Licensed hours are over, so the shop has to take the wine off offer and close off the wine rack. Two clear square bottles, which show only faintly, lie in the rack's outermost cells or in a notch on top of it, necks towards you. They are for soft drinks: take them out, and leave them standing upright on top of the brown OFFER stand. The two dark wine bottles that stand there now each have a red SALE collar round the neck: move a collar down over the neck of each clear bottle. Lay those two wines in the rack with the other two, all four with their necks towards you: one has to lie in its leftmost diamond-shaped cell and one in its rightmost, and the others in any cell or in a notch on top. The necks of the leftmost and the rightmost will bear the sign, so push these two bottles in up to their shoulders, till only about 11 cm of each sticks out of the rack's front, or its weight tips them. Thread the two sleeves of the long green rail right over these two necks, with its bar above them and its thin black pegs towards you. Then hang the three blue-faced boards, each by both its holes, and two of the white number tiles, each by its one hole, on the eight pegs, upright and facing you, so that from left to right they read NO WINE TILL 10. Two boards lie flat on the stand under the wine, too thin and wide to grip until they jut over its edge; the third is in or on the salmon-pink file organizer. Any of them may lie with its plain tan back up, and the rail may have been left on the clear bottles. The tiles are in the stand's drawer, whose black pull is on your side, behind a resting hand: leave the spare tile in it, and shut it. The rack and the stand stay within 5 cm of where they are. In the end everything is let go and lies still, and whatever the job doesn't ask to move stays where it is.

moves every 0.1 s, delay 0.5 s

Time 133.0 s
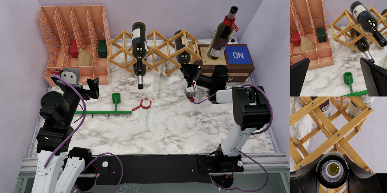C561 R547694402409506540491400496068 L449648357519500598598500481086

R499533494483501500500
R499533494483501500500
R499533494483501500500
R499533494482501500500
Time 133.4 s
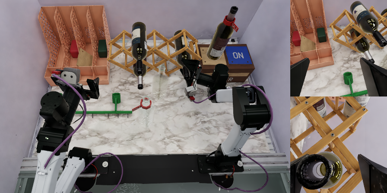C561 R546693402409506540491401494081 L449648357519500598598500481086

R500533494483501500500
R500531495484501500500
R501529495485501500500
R500529495485501500500
R500529495485501500500
R500528495486501500500
R500528495486501500500
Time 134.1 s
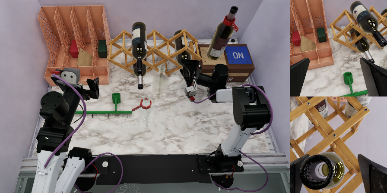C561 R546694402409507540491400496081 L449648357519500598598500481086

R500527495486501500500
R500527495486501500500
R501527495486501500500
R501527495486501500500
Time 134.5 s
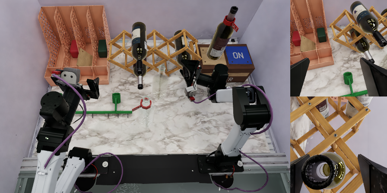C561 R546694402409507540491400497081 L449648357519500598598500481086

R500527495486501501500
R500527495486501501500
R500527495487501501500
R500526495487501500500
R500525495487501500500
R500524494487501500500
R500525495487501500500
R500524495487501500500
R500524495487501500500
R501524495487501500500
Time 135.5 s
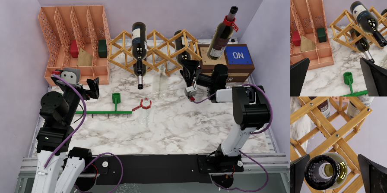C561 R546695402409508540491400498081 L449648357519500598598500481086

R501524495487501500500
R500524495487501500500
R503527485486502501500
R507529476485502501500
R515529464485502501500
R521521456488502501500
R529498460495502501500
R531482466501502502500
R544480475491507507495
R555487480476512513495
R562497480464516520491
R560503478456518526494
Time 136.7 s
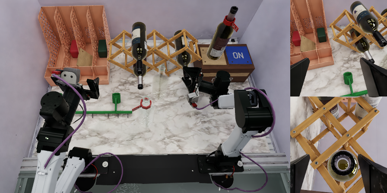C561 R552699393410510542491400504081 L449648357519500598598500481086

R554511480454519530491
R550518484452520533494
R548524494453522535493
R549525502454524536500
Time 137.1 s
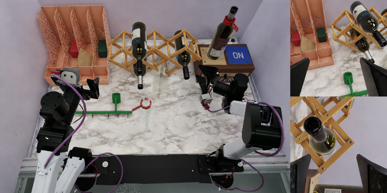C561 R570685389415503553497400502076 L449648357519500598598500481086

R550522512457527535494
R552519518459530533500
R553522520462533533494
R554529520462535535500
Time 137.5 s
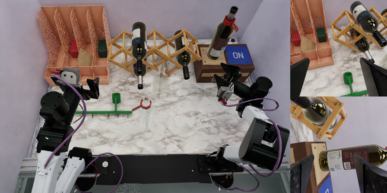C561 R588680386427503568521406527066 L449648357519500598598500481086

R554534521463536536494
R553532523464536536495
R549526530466536535494
R546522535466536534500
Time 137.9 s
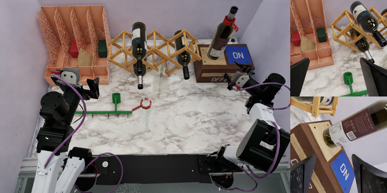C561 R602677391443507582549423541060 L449648357519500598598500481086

R536521545466534534495
R526522551465532533500
R511527550466530531495
R502533543466529528500
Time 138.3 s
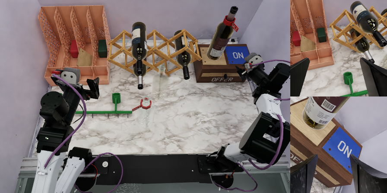C561 R620677403470518594581452535053 L449648357519500598598500481086

R496538526470525523500
R495538514473522519500
R497537499478517514500
R499531494483513511500
